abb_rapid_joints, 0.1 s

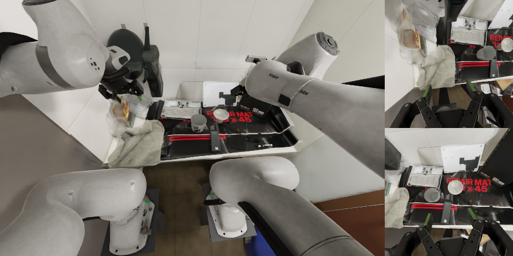R joints 0 -58 -22 -165 -4 140 -20, 379 -315 365, 56 11 -82, 12 -99 -5, 88. L joints 0 -50 0 -157 -6 126 0, 370 199 361, 32 -10 -94, 4 -99 12, 88. Camera -102 -7 719, 63 -11 -77, -11 -99 5
T_ROB_R: MoveAbsJ [0.5,-57.5,-22.4,-164.6,-4.0,140.4,-19.9], vmax, fine, tool0;
T_ROB_R: g_MoveTo 87.6;
T_ROB_L: MoveAbsJ [-0.3,-50.4,0.0,-156.9,-6.4,125.5,0.1], vmax, fine, tool0;
T_ROB_L: g_MoveTo 87.6;

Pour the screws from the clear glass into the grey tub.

T_ROB_R: MoveAbsJ [3.5,-54.3,-28.8,-164.7,-3.9,145.2,-25.3], vmax, fine, tool0;
T_ROB_L: MoveAbsJ [-2.2,-45.6,-0.7,-154.8,-8.8,125.3,-1.5], vmax, fine, tool0;
